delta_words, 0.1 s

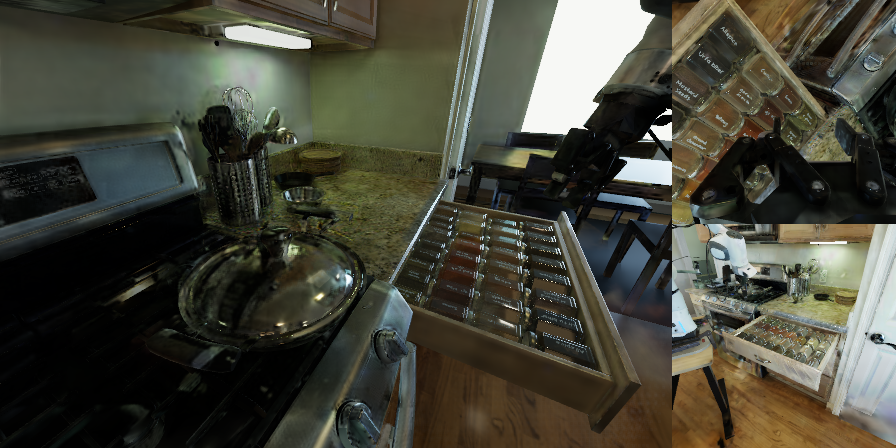R 380 177 434, -41 91 -10, -86 -42 -29, 60. Camera 358, 0 46 89, 100 1 0

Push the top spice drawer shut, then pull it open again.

R right 39 down 26 away 15 tipnear 1 cw 3 tipleft 4 close 1
